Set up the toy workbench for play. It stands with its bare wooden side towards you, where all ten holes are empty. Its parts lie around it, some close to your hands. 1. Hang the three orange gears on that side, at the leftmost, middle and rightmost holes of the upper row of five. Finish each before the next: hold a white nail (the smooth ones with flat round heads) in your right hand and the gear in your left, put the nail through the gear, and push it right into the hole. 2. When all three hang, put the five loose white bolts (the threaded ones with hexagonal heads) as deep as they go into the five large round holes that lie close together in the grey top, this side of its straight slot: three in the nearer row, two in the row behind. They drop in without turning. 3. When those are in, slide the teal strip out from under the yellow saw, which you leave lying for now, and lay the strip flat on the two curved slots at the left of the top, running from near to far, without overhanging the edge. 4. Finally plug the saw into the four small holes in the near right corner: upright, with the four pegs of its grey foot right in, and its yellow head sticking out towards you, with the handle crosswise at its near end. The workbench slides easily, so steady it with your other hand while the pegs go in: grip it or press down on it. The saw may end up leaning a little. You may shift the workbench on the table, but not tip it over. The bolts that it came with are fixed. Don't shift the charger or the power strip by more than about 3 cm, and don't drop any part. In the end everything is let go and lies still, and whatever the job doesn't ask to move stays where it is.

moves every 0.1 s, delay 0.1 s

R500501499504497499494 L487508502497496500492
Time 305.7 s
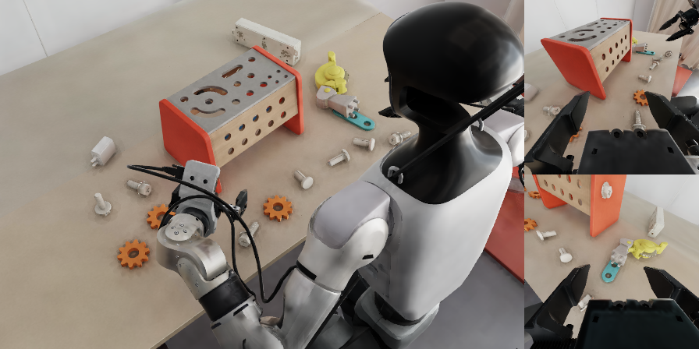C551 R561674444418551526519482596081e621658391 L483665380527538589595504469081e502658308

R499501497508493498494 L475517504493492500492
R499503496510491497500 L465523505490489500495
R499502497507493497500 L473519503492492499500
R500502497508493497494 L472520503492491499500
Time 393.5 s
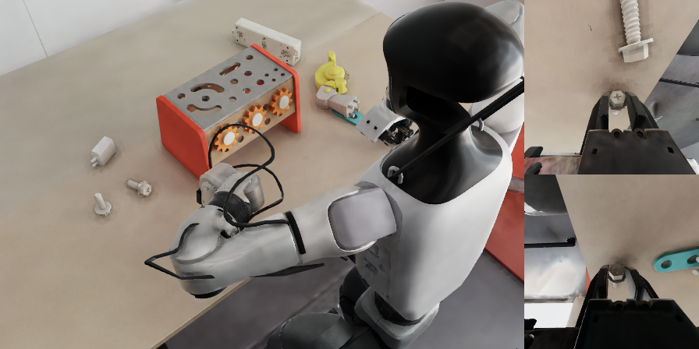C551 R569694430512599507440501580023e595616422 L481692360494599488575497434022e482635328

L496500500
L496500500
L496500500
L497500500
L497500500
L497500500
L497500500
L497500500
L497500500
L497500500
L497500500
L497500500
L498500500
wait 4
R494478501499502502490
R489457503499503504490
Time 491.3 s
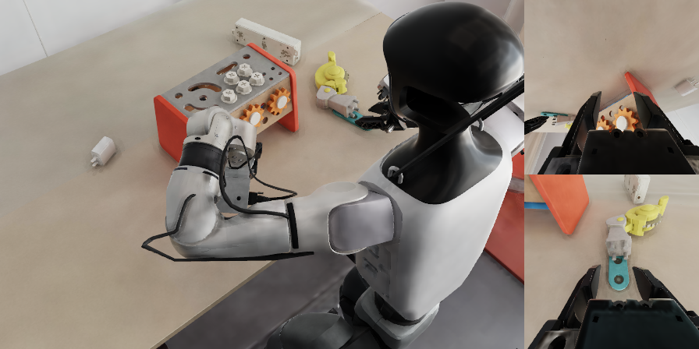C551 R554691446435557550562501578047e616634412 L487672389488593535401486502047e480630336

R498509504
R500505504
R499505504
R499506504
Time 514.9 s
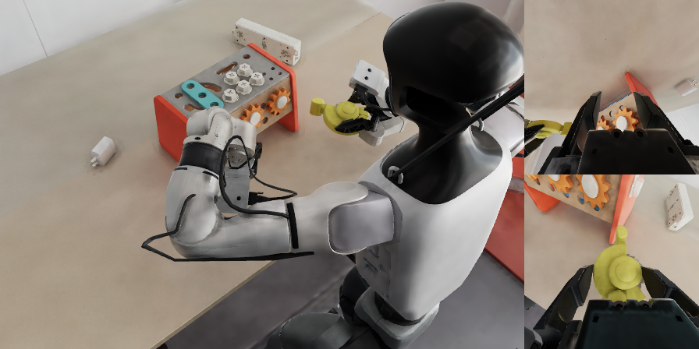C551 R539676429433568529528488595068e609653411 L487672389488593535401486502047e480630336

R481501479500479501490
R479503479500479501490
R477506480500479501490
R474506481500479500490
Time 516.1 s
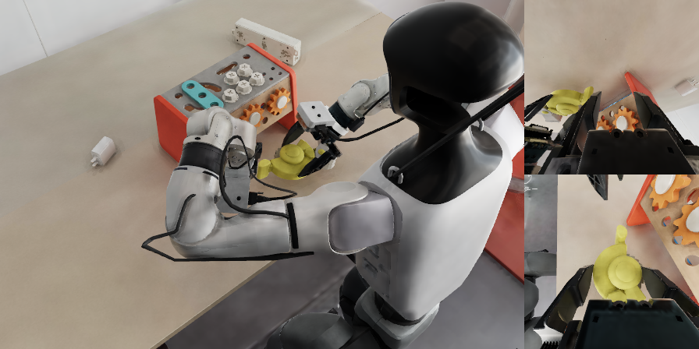C551 R511682404433568470451489586068e588651419 L487672389488593535401486502047e480630336

R485505494500491501490
R483504493500491502490
R486503496500493502490
R489501498500495502490
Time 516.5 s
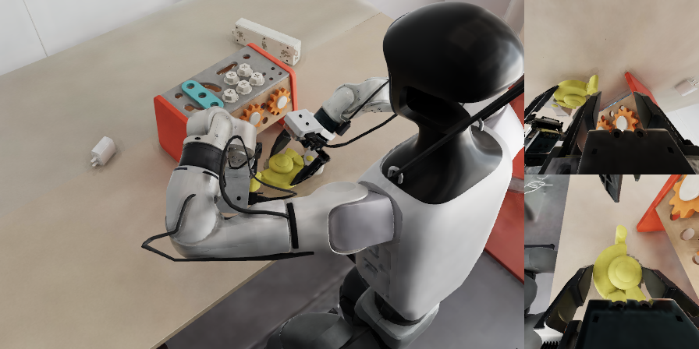C551 R507685401438569463441490580068e583651420 L487672389488593535401486502047e480630336

R492501501500497502490
R494502502
R494503502
R494504501
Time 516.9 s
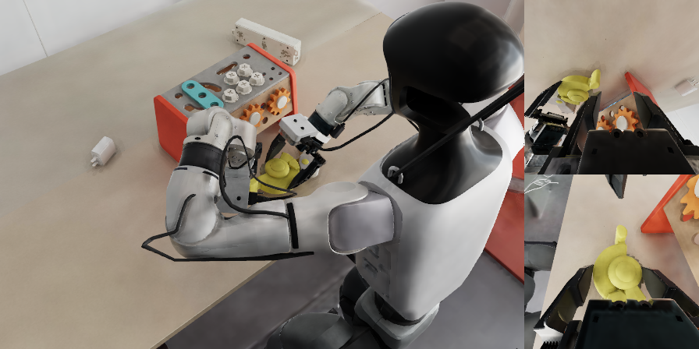C551 R506687400439569461438490578068e581652419 L487672389488593535401486502047e480630336

R495505501
R496502502
R496499502
R496498502
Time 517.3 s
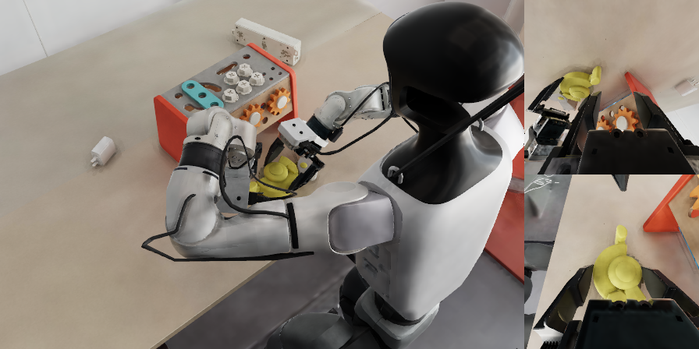C551 R506688400439569461438489578068e581653419 L487672389488593535401486502047e480630336

R497498502499500502514
R497498502499500502513
R497497502499501501510
R497497502
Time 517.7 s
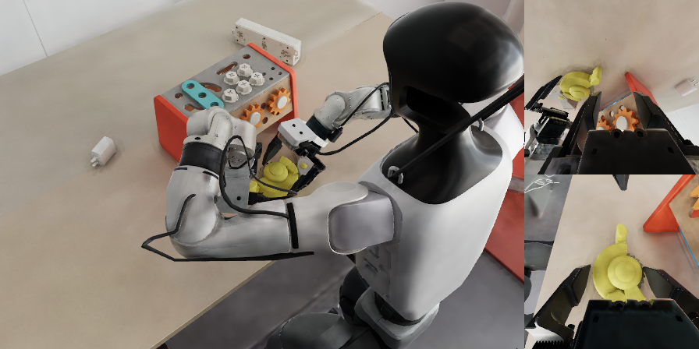C551 R506689400439568460438489577079e581653419 L487672389488593535401486502047e480630336

R497497502
R496496502
R496496501
R496496501
R496496502
R497496502
R497496502
R496496502
R496496502
R497496502
R497496502
R497496502
R496496502
R497496502
R497496502
R497496502
R503483508500503503490 L504502504
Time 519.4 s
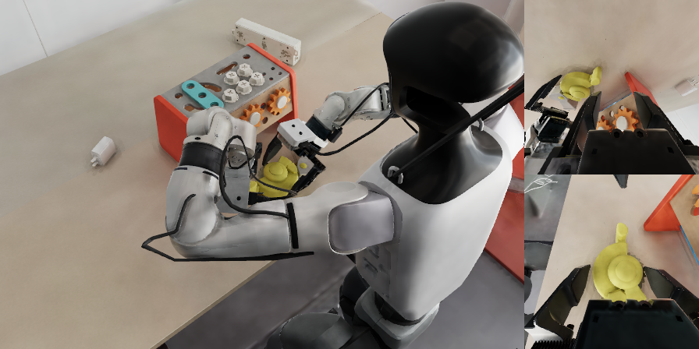C551 R506689400439569460438490578080e582652419 L487672389488593535401486502047e480630337

R510471514500506505490 L509503507
R514465515499507505494 L512504509
R514472518498511508477 L515505510
R515481523498516510477 L518506512
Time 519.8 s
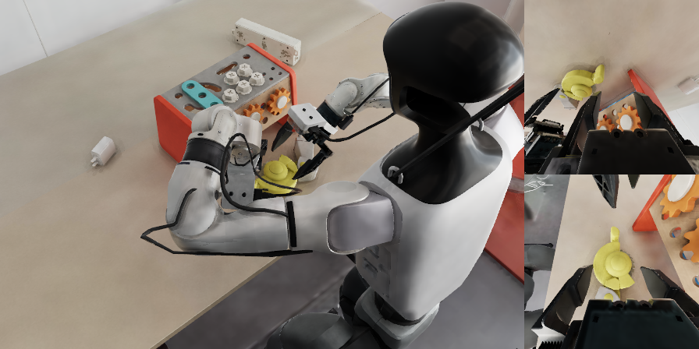C551 R510680406433566466445487583062e589650420 L490673392487593535401486502047e480630340

R516486528498520512472 L520507513
R514484528499520513483 L519507513
R513483529499521514483 L519507513
R514483530500521513491 L519507513
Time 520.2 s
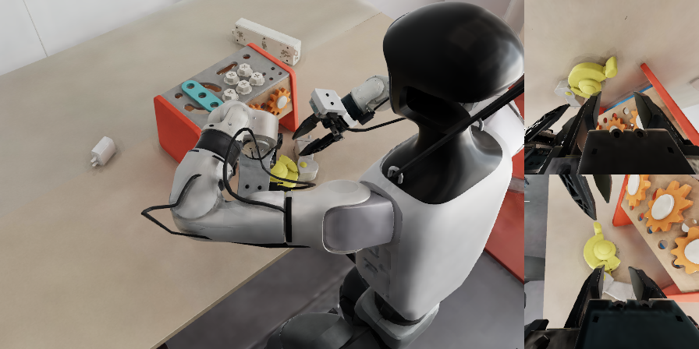C551 R517679416420557483469485594031e600651416 L497675397488593535401486503047e480631346

R514483531500521513492 L518506513
R515484531500521513500e523506483 L517506513
R516485531500521513500e520508482 L517505514
R516484532500521513500 L517506514
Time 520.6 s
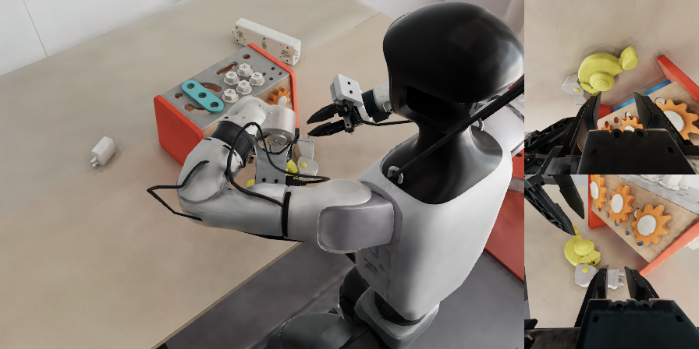C551 R524676425412547504496485599023e609652411 L504677402488593535401486503047e482633353

R516483533501521513500 L517505514
R517485532500522513500 L517505514
R518486532500522513500 L517505514
R519486532500522513500 L517505514
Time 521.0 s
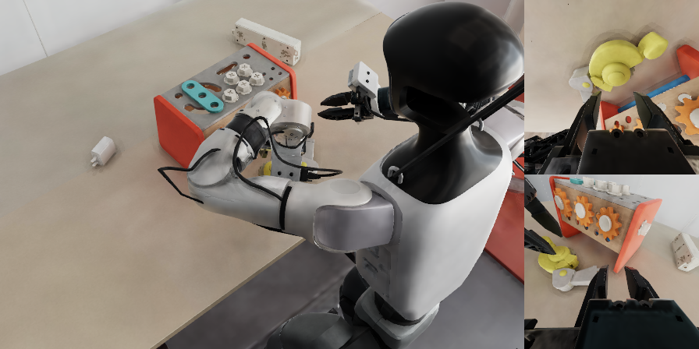C551 R530673436410535526523486596023e614655405 L510679407489593535401487503047e485635360

R519487532500522512500 L516505515
R521489533499522511500 L516504516e511496518
R514493522500515507500 L509502511e507493512
R514494520500513507500 L508503509
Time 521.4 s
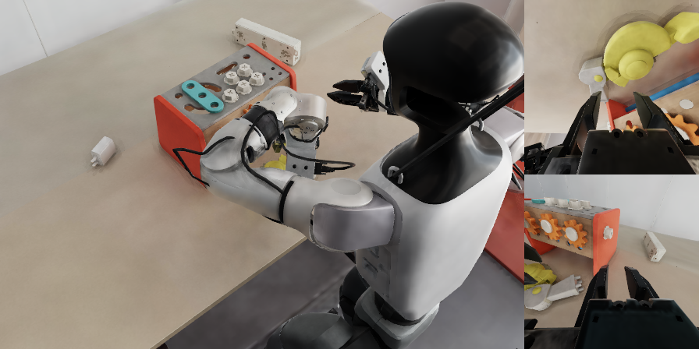C551 R535669446415524547546491588023e615658401 L515680412488593535401486503047e489636366

R514495519499513506500 L510504508
R516496520499514507500 L511503510
R511497514499510504500 L506501507
R510498512499508504500 L505500506
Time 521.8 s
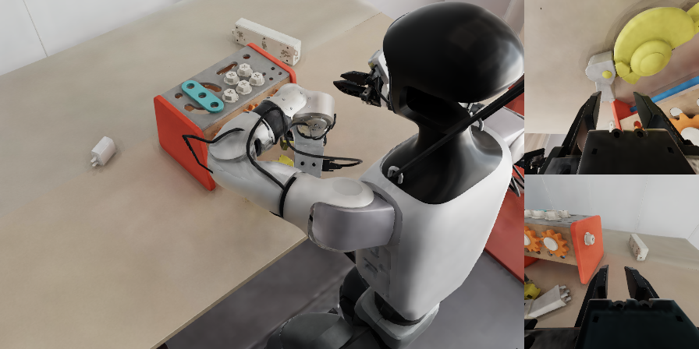C551 R539667451420519557558495582023e615659399 L519682414488593534401487503047e491635369

R509499511499508503500 L505499506
R509499511499508503500 L506500506e504493506
R509499509500507503500 L505500506e504493506
R509499509500506503500 L505501505
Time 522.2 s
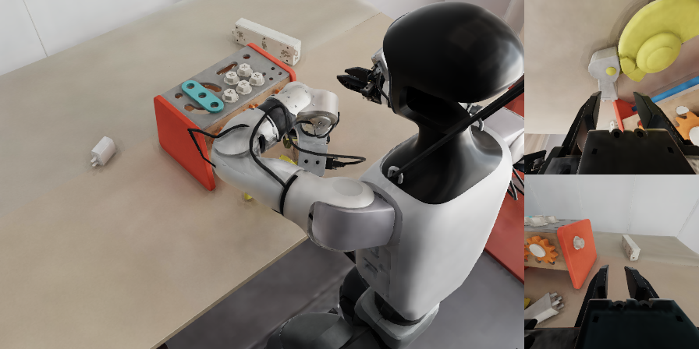C551 R541667454424517563564498577023e614661398 L520682415487593534401486502047e492635371

R509499509500506503500 L506501505
R509499509499507502500 L505500505
R507500506499505501500 L504499504
R505500504499503501500 L502499503
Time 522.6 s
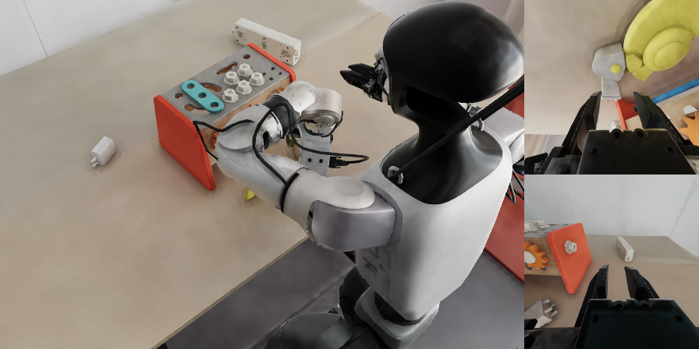C551 R543666457428515568568500573023e614661398 L521683416488593534401486502047e493634372

R502501501 L502498503
R502501501 L501498502
R502501501 L502498502
R502501501 L501498502
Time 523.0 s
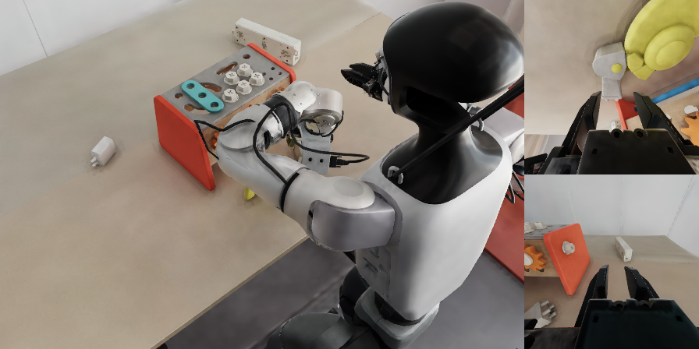C551 R543666457428515568569501573023e614662398 L522683416487593534401486502047e494634373

R502501501 L501498502
R502500501 L501498502
L501498502
L501498502
L501498502
L501498502
L501499501
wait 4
L502508502500499499500
L504514503
L504514502
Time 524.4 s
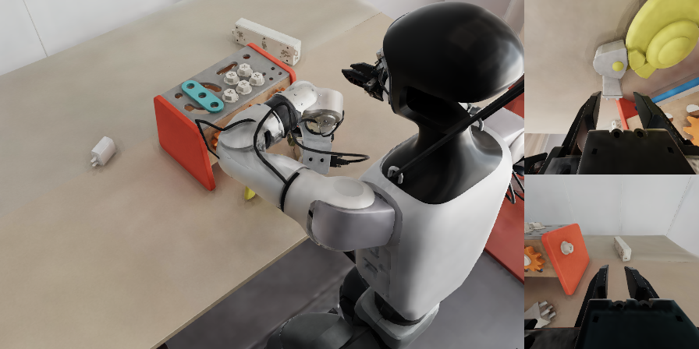C551 R543666457428515568569501572023e614662398 L523684417488593534401487502047e494635373

L501513502
L500512501
L500513501
L500509500
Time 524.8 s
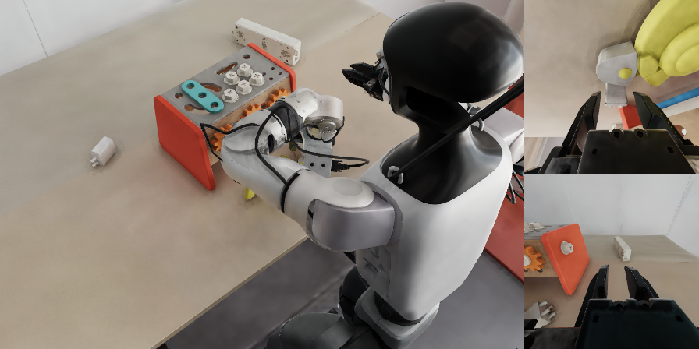C551 R543666457428515568569501572023e614662398 L523688418488593534401487501047e495637374

L500508500
L500508500
L500510500
L500510500
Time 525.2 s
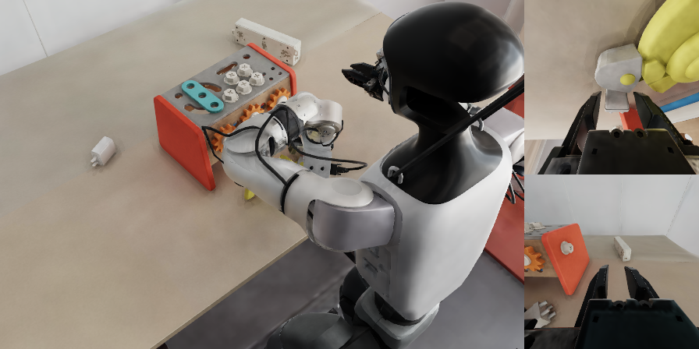C551 R543666457428515568569501572023e614662398 L523691418488593535401486501047e496639373

L500508500
L500505499
L501503499
L501502498500500499470
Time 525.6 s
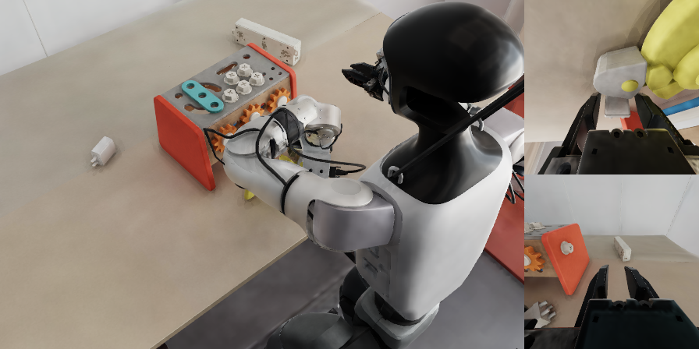C551 R543666457428515568569501572023e614662398 L522692419487593535401486501047e496640373

L501502498499500499470
L501502498499500499482
L501502499499500499486
L501501499500500500486
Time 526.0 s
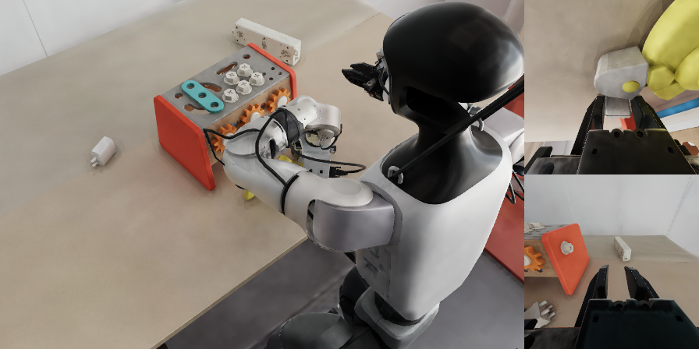C551 R543666457428515568569501572023e614662398 L522693419488593535401487501033e496640373

L501501499500500500486
L502501498
L502502498
L502502498
L502502498
L502502498
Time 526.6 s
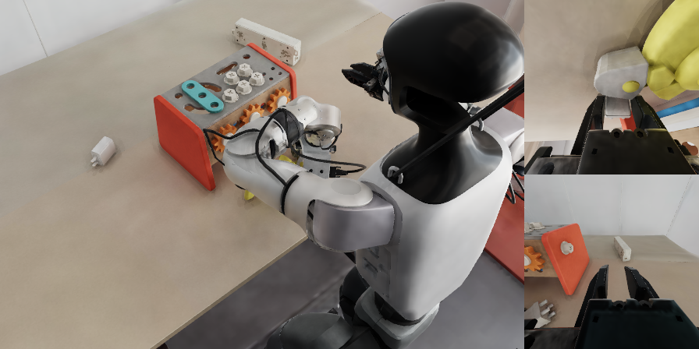C551 R543666457428515568569501572023e614662398 L522693419487593535401486500033e496640373

L502502498
L502502498
L502501498
L502501498
L501501498
L501501499
L501501499
hold
L501501499
L500501499
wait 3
L501486499498498498490
L501471499498496496490
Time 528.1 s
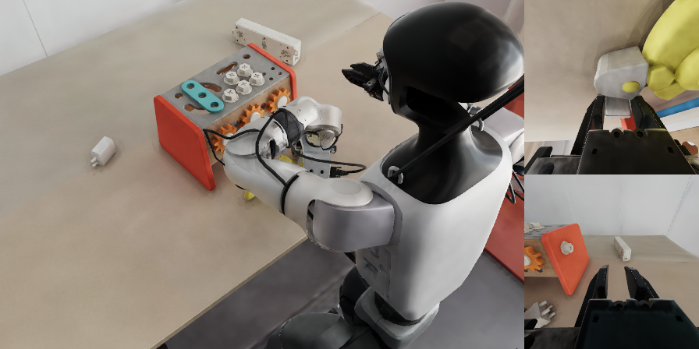C551 R543666457428515568569501572023e614662398 L523692418488593534401487500033e496639373

L501458500498494494490
L500469501500496496490
L502475500498492493490
L502475500497487489490
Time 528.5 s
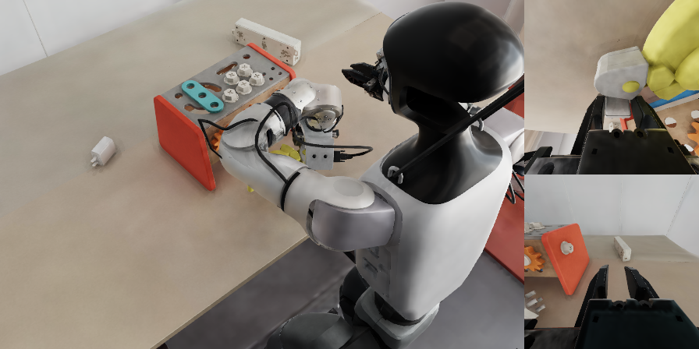C551 R543666457428515568569501572023e614662398 L523682418491595531400493495033e494634374

L501472502496482486490
L500476502496480485490
L501479503496480485490
L500479503496480485490e496485496
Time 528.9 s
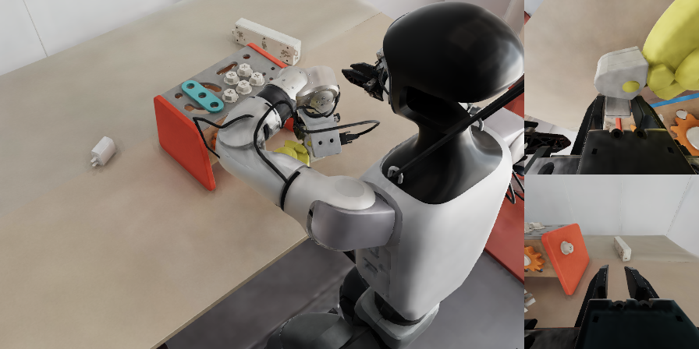C551 R543666457428515568569501572023e614662398 L524676418501597524404508475033e493631373

L499479505496481485490e496483496
L498481505495481485490
L499484505495481484490
L498482506495480485490
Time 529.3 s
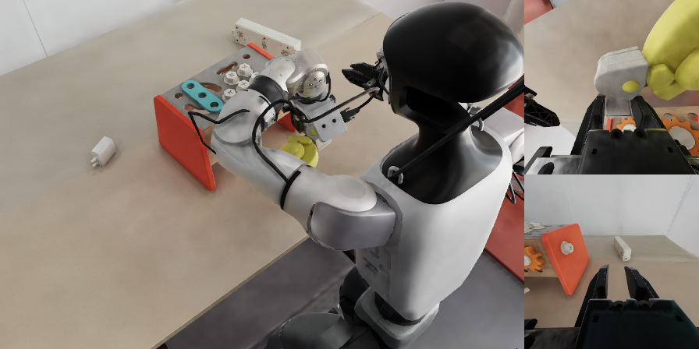C551 R543666457428515568569501572023e614662398 L524671419513597519414521454033e492628372

L497479507496480485490
L497479507496480485490
L496478508496480485490e497488496
L496478509496480485490e498488497
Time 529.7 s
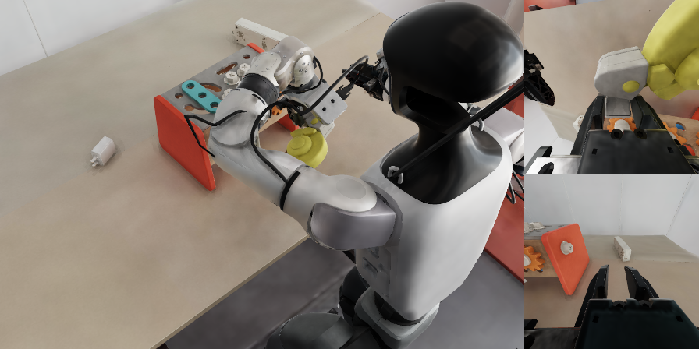C551 R543666457428515568569501572023e614662398 L523665420525595518431531435033e491627371

L495480509496481485490
L496482509495481484490
L495479509496481484490
L495478509496480484490
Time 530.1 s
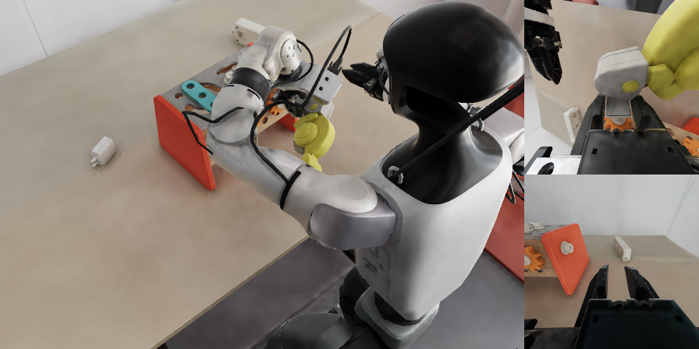C551 R543666457428515568569501572023e614662398 L521661423537591519453536419033e491625370

L495478509496480485490
L495479510495480485490
L494478510495481485490
L494477511496481484490e500489498
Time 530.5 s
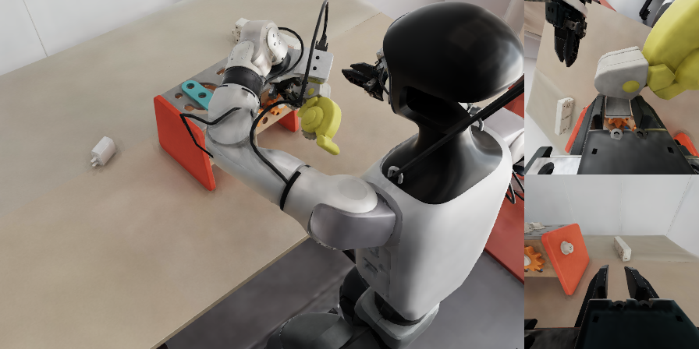C551 R543666457428515568569501572023e614662398 L519656426547585522479536409033e491624370

L495476511497481484490e500489498
L494479510496481485490
L493480511495481485490
L493477512496481485490
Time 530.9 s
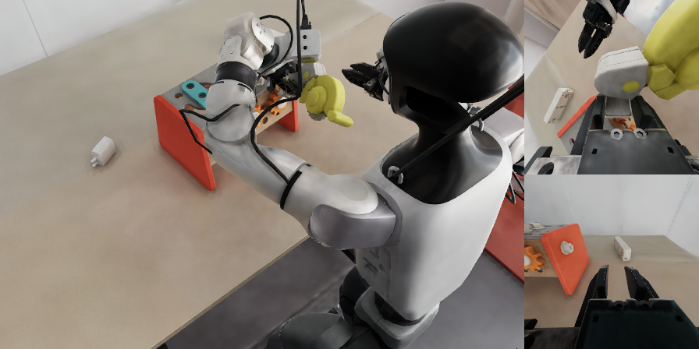C551 R543666457428515568569501572023e614662398 L518651429556578528505531405033e491623369

R491499492 L493476513497481484490
R481498484 L493476513497481484490
R472497477 L492476514497481485490
R471497475 L492476515496481485490
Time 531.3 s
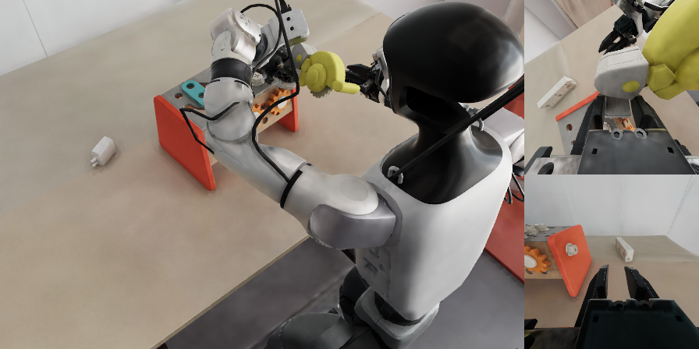C551 R539665454429514569570502572023e611663398 L515646433561570537531522408033e491622370

R472498475 L491476515496481485490
R472499474501500499500 L490477516496481484490
R473499476 L490478515497482485490
R476499478 L491480513498485487490
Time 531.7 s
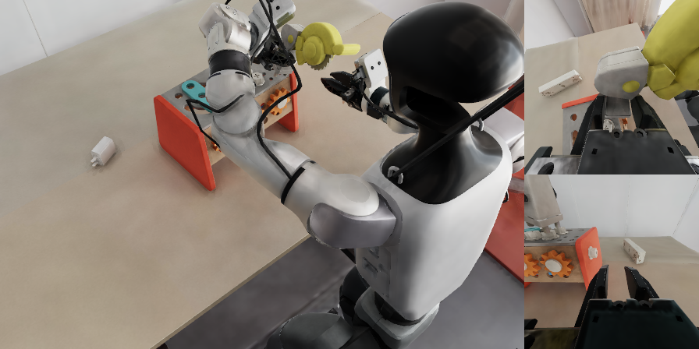C551 R530664446429514569570501571023e606666399 L512641438563561547553509416033e494620372

R481499482 L492482510498488490490
R487500488 L495486507499492494490
R489500490 L497492504500495496490
R489499491 L498495503501496497490
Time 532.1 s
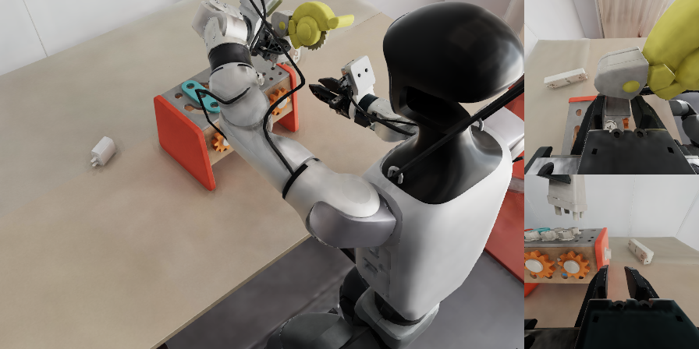C551 R525664442430515569570500571023e601668400 L509638441562558553564502423033e496619374

R489499490 L499497502501497497490
R490498490 L498497502500497498490
R490498491 L498497502500498498490
R490498491 L498497502500498498490
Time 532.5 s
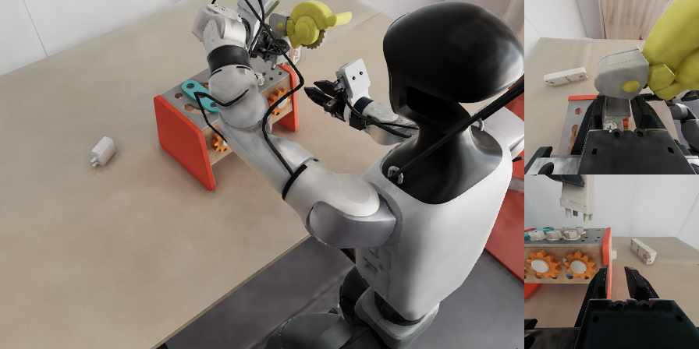C551 R523663440430515570570500571023e598669400 L509639441562556554566500425033e495620374

R490498491 L499497502501498498490
R492499492 L500496501
R494499494 L500495501
R496499496 L500493500
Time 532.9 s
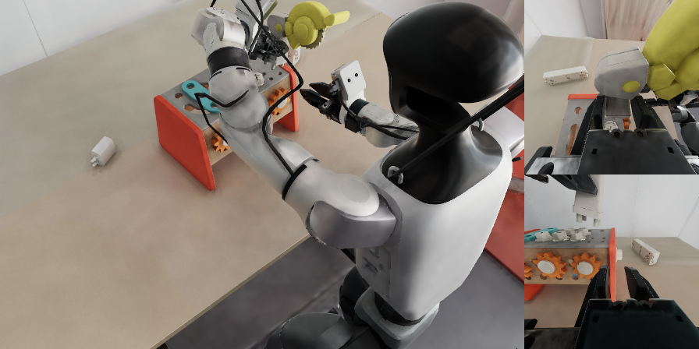C551 R521663438430515570570500571023e596670400 L509640442562555555567498426033e496620374

R497498496 L499493500
R497498496 L500494500
R497498496 L500494500
R497499497 L500493500
R497499497 L500493500
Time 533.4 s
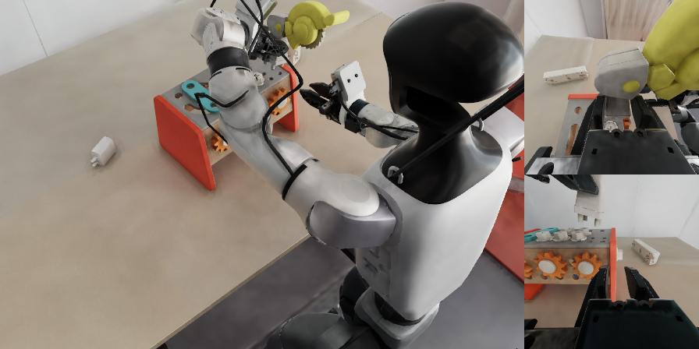C551 R521663438429515569570500571023e596670400 L509640442562555555567498426033e496620374

R497499498 L500494500
R497499498 L500493500
R497499497 L500493500
R497499497 L500494500
R497499498 L500493500
R498499498 L500493500
R498499498 L500494500
R498499498 L500493500
R498499498 L500493500
R498499498 L500494500
R498500498 L500493500
R498499498 L500493500
L500494500
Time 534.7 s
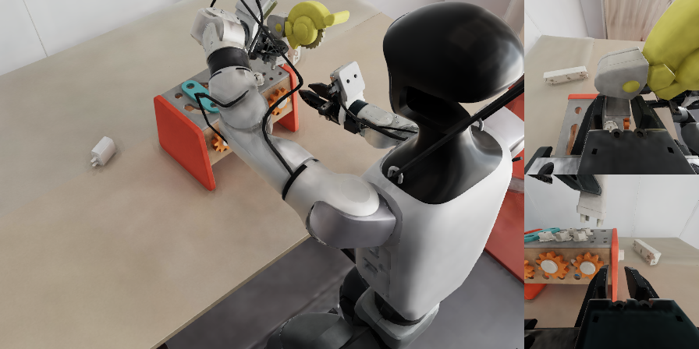C551 R520663437429515569570500572023e596670400 L509640442562555555567498426033e496620374

L500494500
L500493500
L500493500
L500494500
L500493500
L500493500
R498502503 L500494500
R495503506 L500493500
R494504509 L500493500
R494505509 L500493500
R496504507 L500493500
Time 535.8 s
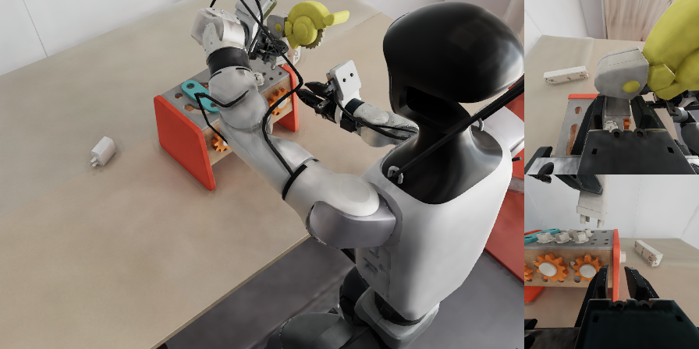C551 R518663439429514569569500572023e594670401 L508640442562555556568498426033e496620374

R496503506 L500493500
R496502506 L500493500
R497502505 L500494500
R496502506 L500496500
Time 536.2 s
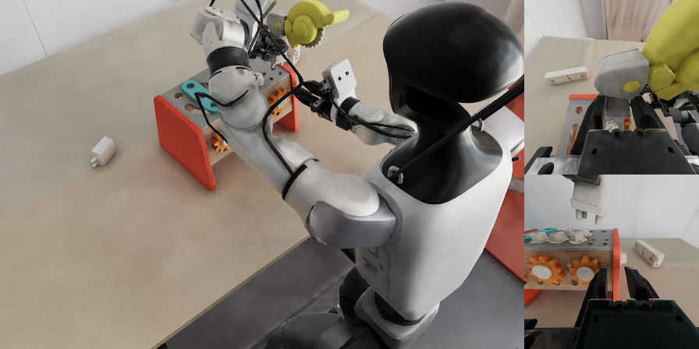C551 R517664441429514569570500572023e593670401 L508639442562555556568499426033e496620374

R495502506 L500498500
R496501505
R499501504
R500501502
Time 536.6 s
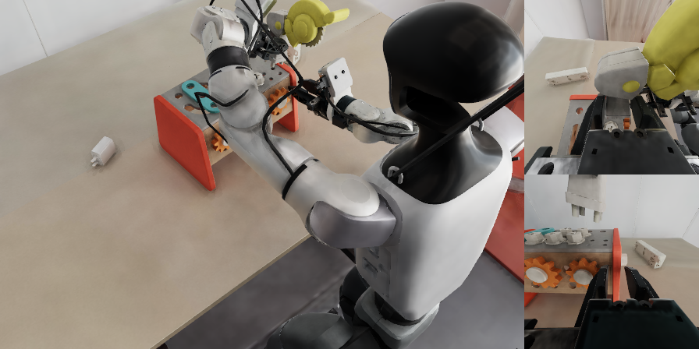C551 R515664442429514569570500572023e591670402 L508639442562555556568499426033e496620374

R500501502
hold
hold
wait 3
R500500501500500500492
